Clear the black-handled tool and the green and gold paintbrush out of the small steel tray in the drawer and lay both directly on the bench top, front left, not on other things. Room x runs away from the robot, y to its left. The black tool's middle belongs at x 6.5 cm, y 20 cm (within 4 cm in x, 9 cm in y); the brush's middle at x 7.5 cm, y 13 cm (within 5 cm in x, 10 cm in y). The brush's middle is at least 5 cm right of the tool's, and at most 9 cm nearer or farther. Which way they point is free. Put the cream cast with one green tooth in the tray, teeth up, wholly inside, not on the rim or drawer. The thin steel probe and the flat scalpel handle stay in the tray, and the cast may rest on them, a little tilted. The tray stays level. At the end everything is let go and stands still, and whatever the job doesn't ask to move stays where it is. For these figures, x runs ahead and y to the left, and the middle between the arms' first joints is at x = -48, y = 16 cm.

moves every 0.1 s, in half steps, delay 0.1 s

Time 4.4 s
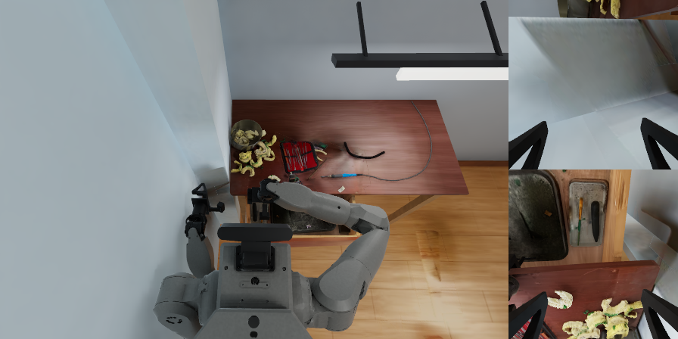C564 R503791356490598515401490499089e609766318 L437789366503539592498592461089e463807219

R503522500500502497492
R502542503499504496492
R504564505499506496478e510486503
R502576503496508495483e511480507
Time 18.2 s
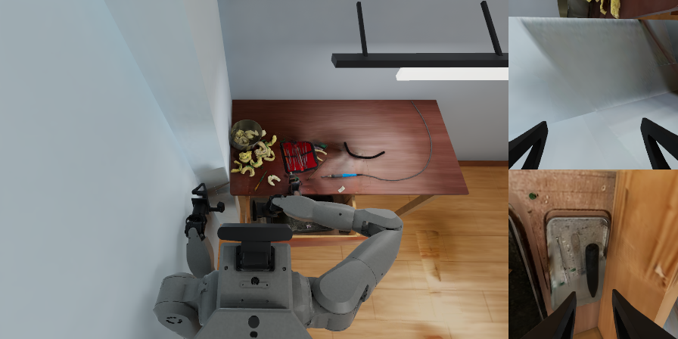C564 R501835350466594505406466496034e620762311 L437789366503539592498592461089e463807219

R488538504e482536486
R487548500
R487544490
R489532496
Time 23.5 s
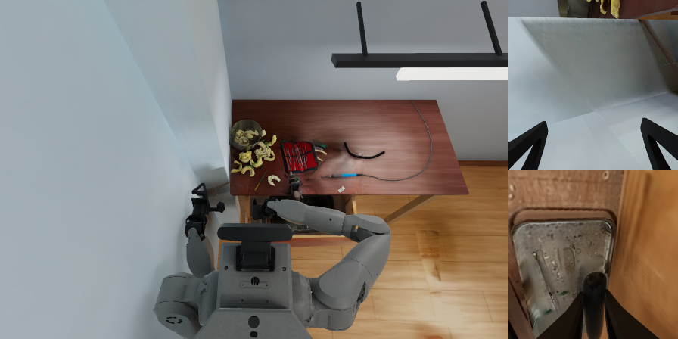C564 R495847352464593507407464496020e614773308 L437789366503539592498592461089e463807219

hold
R516482498
R533466494
R550436483
R558416477
R536396469
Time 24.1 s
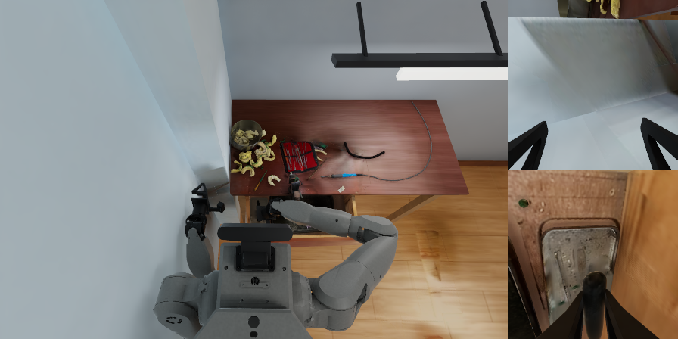C564 R501840348465593505406465496020e619769306 L437789366503539592498592461089e463807219

R514390463
R491398476501516502490
R474402493500530503490e492504506
R467414516500536500490e472518520
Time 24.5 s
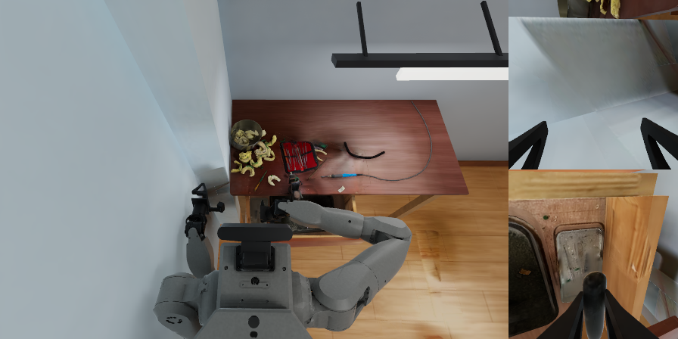C564 R504820343466594508406465504020e625762304 L437789366503539592498592461089e463807219

R456422522500536503490
R449448523497534502490
R451462531498534501490
R452474548501536502490
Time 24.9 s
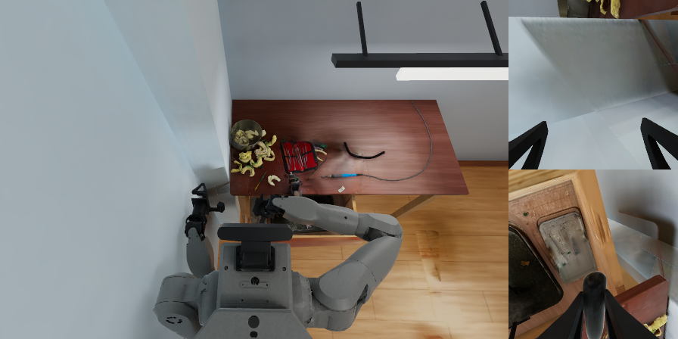C564 R498808347470594515410466529020e618766309 L437789366503539592498592461089e463807219

R454480554501538502490
R452490558502536499490
R449494561502536499490
R446492563500536500490
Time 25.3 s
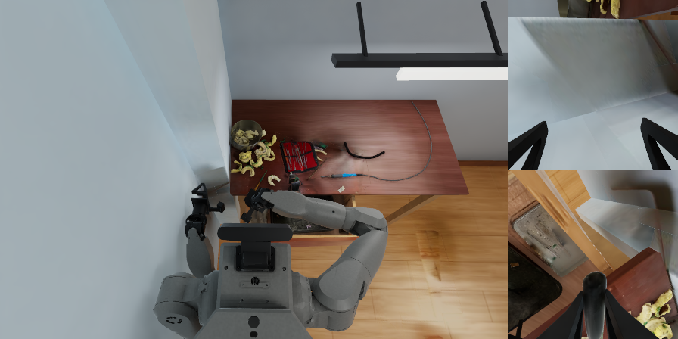C564 R490806358476594523421467552020e607770317 L437789366503539592498592461089e463807219

R447492562500538500490
R450494563500538500490
R450496560502536499490
R457506552500528500490
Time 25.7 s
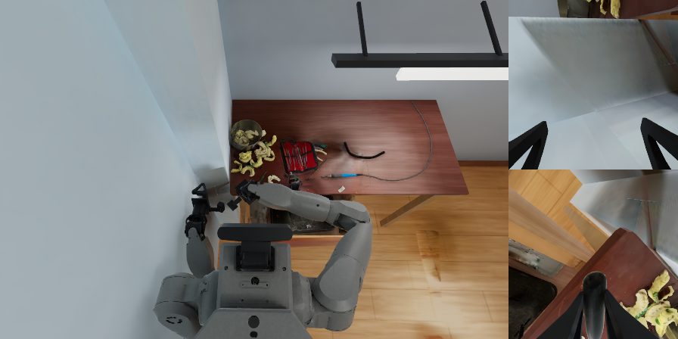C564 R482806369484595528437469571020e593772324 L437789366503539592498592461089e463807219

R465514546501520502490
R480514529501514502490
R491520517502506499490e487502506
R496526511e494504499
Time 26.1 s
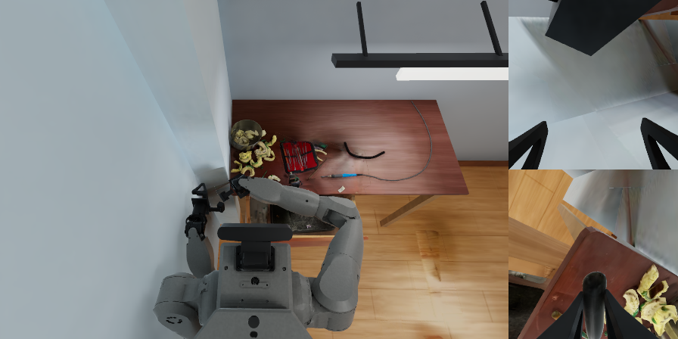C564 R476808377488595530447468579020e584773328 L437789366503539592498592461089e463807219

R498526507
R499520506
R497516502
R497516502
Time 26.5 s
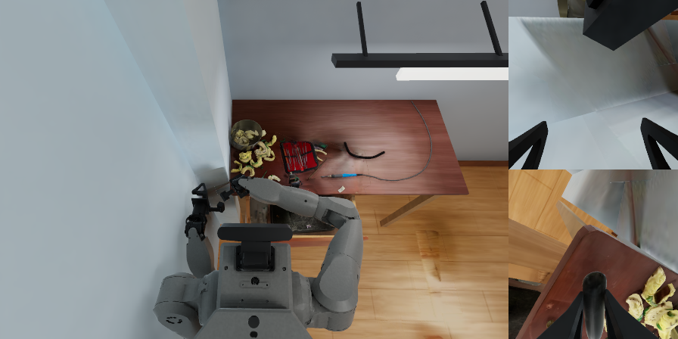C564 R476812379489594531447468579020e584774328 L437789366503539592498592461089e463807219

R496516501
R497516500
R497514500
R499510498498500501517
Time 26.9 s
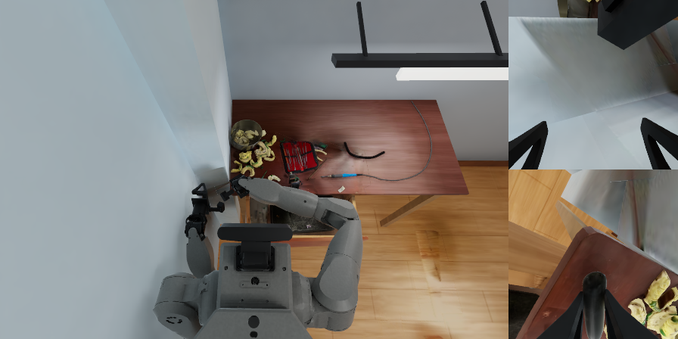C564 R476815380489594531447468579020e583775327 L437789366503539592498592461089e463807219

R498504497498500501517e495512491
R498502497500500500515
R498502497
R496502498
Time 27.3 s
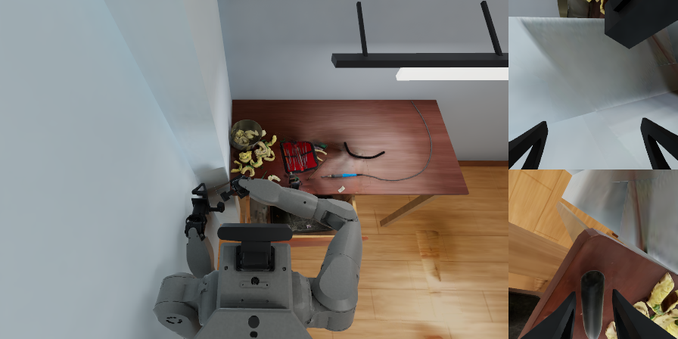C564 R476816380489595530447468579035e583776326 L437789366503539592498592461089e463807219

hold
hold
hold
hold
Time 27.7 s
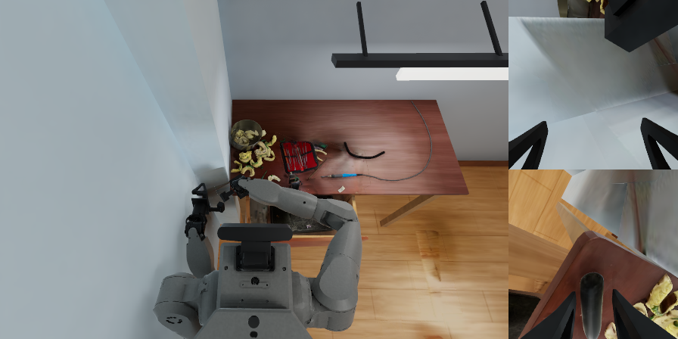C564 R476816379488595530447468579035e583776326 L437789366503539592498592461089e463807219

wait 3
R506476495
R511452488
R522450493502488499500
R532456505503476495500
R543476512503468490500
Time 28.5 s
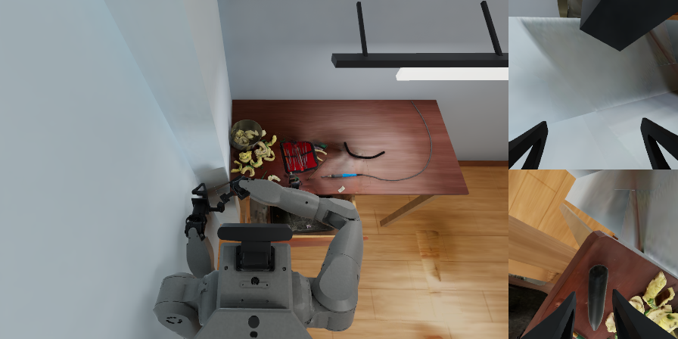C564 R477810376488595529442469576035e585774327 L437789366503539592498592461089e463807219

R544488511503466488500
R543494509502464486500e544452514
R542500508502464486500e542450515
R545494515503464488500
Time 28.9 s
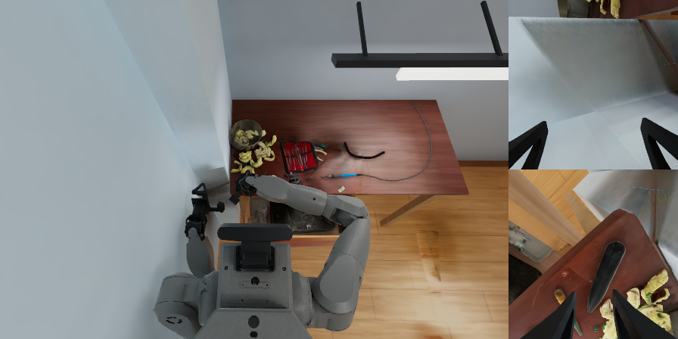C564 R485809377489596526423476559035e593768328 L437789366503539592498592461089e463807219

R546490520504464489500
R547496514501464489500
R546500510500464487500
R545500508502464486500
